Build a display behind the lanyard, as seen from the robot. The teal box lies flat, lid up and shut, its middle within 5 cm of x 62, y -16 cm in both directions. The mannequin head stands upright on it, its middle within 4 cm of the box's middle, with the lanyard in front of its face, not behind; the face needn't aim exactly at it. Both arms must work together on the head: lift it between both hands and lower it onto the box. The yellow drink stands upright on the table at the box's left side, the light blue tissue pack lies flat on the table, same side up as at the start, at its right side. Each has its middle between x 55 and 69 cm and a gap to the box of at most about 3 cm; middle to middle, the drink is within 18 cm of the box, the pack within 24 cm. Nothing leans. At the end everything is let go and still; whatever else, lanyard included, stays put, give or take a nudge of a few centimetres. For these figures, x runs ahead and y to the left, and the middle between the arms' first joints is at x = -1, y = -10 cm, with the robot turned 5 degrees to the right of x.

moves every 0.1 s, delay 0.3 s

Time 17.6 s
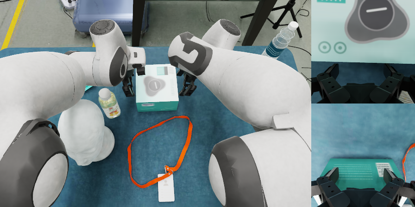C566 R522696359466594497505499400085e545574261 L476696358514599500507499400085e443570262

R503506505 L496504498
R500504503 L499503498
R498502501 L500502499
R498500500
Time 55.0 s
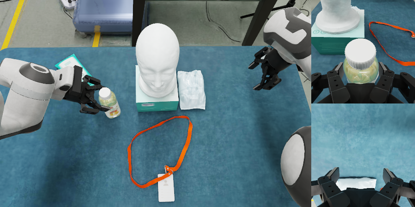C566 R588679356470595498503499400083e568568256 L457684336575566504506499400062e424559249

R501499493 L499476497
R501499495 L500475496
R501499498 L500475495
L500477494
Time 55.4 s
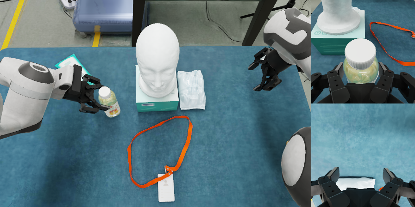C566 R588679355469595498505499400083e568567255 L456682337574567505506500400062e424558248

L500477493
R500501502 L501476493
R500501503 L501478492
R500501503 L501480492
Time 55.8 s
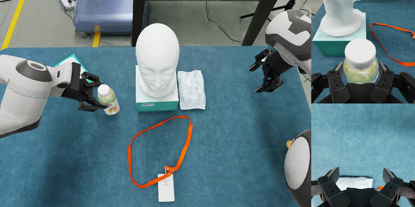C566 R588678353469595498506499400083e568566254 L456679338574567506506502400062e425557247

R500501503 L501483492497500499490
R500501503 L501484491497500499490
R500501503 L501485492497501499490
R499501502 L501484492497501499490
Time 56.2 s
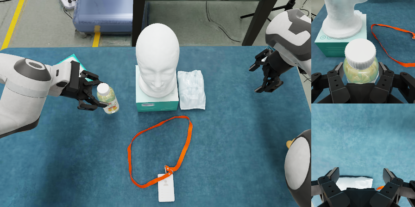C566 R588678353469595498506499400083e568566254 L456678338574567507506503400062e425556246

R499501502 L500485493
R499501502 L499488495
R499501501 L498494496
R499501501 L498499498
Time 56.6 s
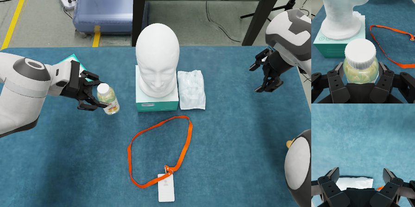C566 R589678354469595498505500400083e568566254 L457676337574567505506501400062e425556244

R499501501 L498502499
R499501501 L499503500
L500503502
L500502502
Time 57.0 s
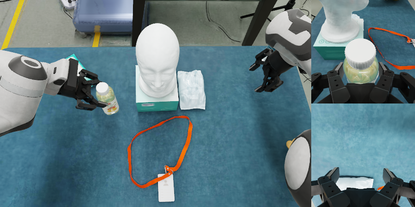C566 R588678354469595498505500400083e568566254 L456673335574567504506500400062e426555242

L500502503
L500502503
L500502503
L500502503
L500502503
L500502503
L500501503
L500500503
L500500502
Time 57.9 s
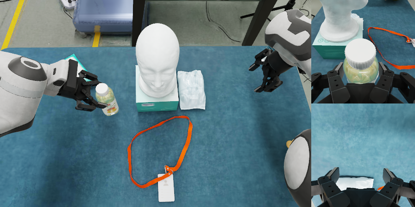C566 R588678354469595498505500400083e568566254 L456674335574567504506499400062e426555243

hold
hold
hold
hold
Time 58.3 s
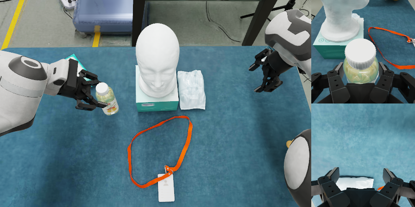C566 R588678354469595498505500400083e568566254 L456674336574567504506500400062e425555243

L504501504
L507502509
L515504522
L523507533
L523507532
L525510536
L522512537498497501490
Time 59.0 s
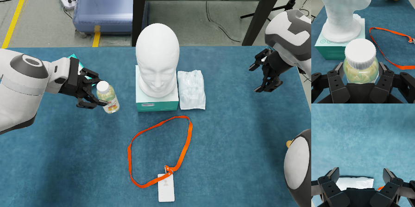C566 R588678354469595498505500400083e568566254 L458674339575566504504501400062e426557246

L520512537498496502490
L516511531499496502490
L513512526499496502490
L511513521499497502490
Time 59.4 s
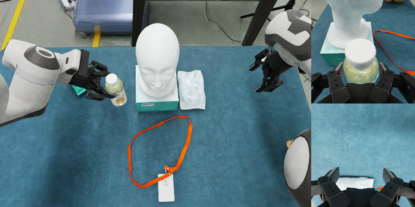C566 R588678354469595498505500400083e568566254 L465676348576565503503501400062e426561252

L509512519499497502490
L508511517499497502490
L506511513499496503490
L505511510499496503490
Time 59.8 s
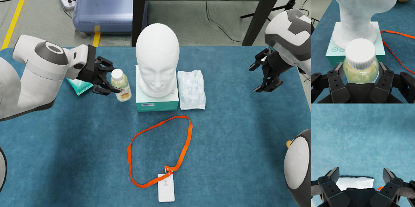C566 R588678354469595498505500400083e568566254 L468679353576565503503501400062e426565257

L504511508499496503490
L504509507499497502490
L503508506499497502490
L503507506499497502490
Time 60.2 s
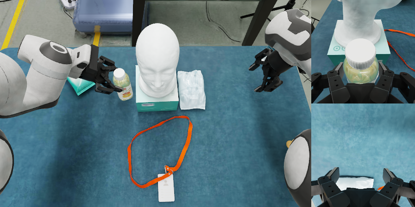C566 R588678354469595498505500400083e568566254 L468682355576565503503500400062e426567259

L503505506500497502490
L503504506500497502490
L503503506500497502490
L503503506500497502490
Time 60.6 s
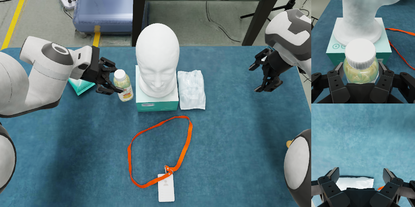C566 R588678354469595498505500400083e568566254 L468684355576565502503500400062e426568260

L503503506500497502490
L503503506500497502490
L503503505500497502490
L502503503500498502490
L501503502
L500503501
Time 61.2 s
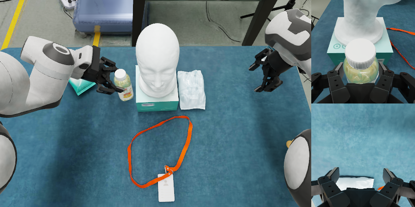C566 R588678354469595498505500400083e568566254 L469684356575566503504500400062e426568260

L499503500
L499503500
L499503499
L499503499
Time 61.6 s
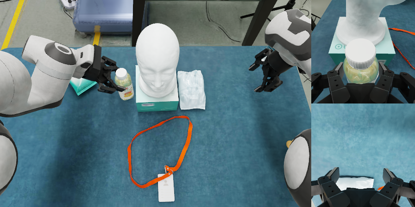C566 R588678354469595498505500400083e568566254 L469684356574567504506500400062e427568260

L499503499
L499503499
L499502499
L499502499
L499502499500500500523
L499502499500500500523
L499502499500500500523
L500501498500500500516
L501498497499501499508
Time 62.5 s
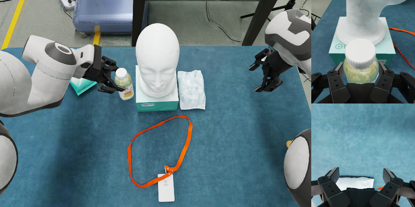C566 R588678354469595498505500400083e568566255 L469684357574567505506500400068e427568260

L500496497
L500496497
L500496498
L500496497
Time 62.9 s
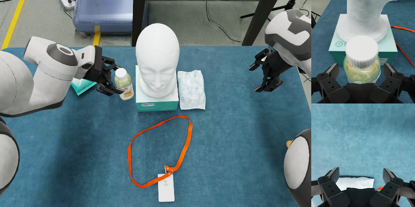C566 R588678354469595498505500400083e568566255 L469685357574568505506500400085e427568261

L500496497
L500496498
L499496499
L497494500
L494492500
L488487499
L482482498
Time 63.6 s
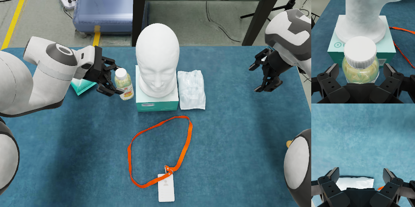C566 R588678354469595498505500400083e568566255 L469685356574567504506499400085e427568261

L472472498
L465464497
L459455496
L456449496
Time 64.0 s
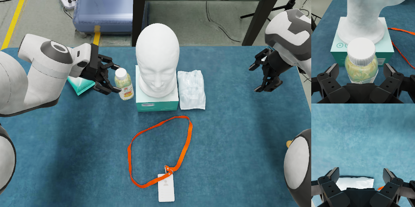C566 R588678354469595498505500400083e568566255 L465681356575567504505500400085e426566258

L459451495
L463455496
L474467496
L483478497
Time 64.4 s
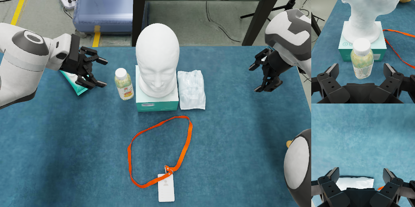C566 R588678354469595498505500400083e568566255 L452667356575566504505501400085e423562253

L492490498
L498498499
hold
hold
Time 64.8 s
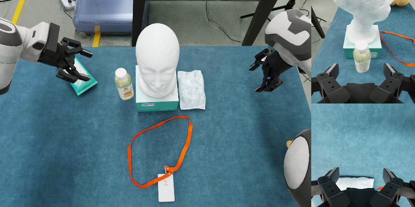C566 R588678354469595498505500400083e568566255 L445657355575566505505501400085e422559249

hold
hold
L501501502
L500501502
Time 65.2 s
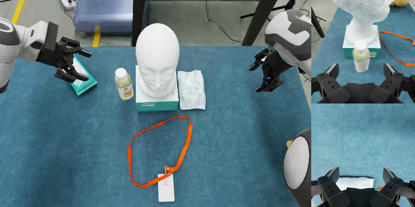C566 R588678354469595498505500400083e568566255 L445657354574567504506500400085e422559248

L500501502
L499501502
L499501502
L499501502
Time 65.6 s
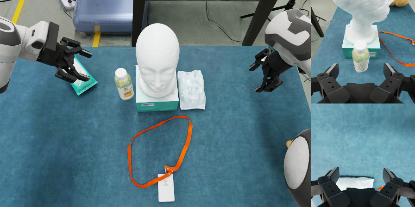C566 R588678354469595498505500400083e568566255 L445657354574567504505499400085e422559248

L499501502
hold
hold
hold
hold
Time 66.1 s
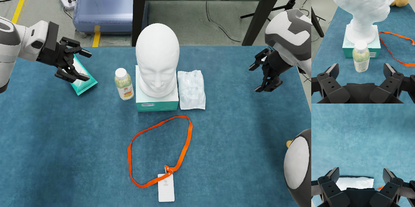C566 R588678354469595498505500400083e568566255 L445657355574567504506499400085e422559249

hold
hold
hold
hold
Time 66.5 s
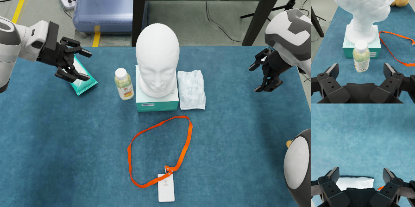C566 R588678354469595498505500400083e568566255 L445657355574567504506499400085e422559249

hold
hold
hold
hold
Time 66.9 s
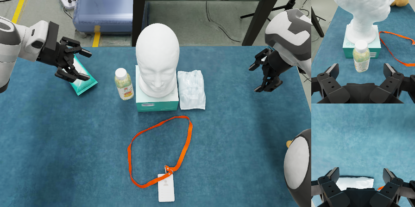C566 R588678354469595498505500400083e568566255 L445657355574567504506499400085e422559249

hold
hold
hold
hold
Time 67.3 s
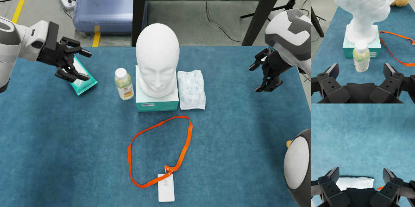C566 R588678354469595498505500400083e568566255 L445657355574567504506499400085e422559249

done
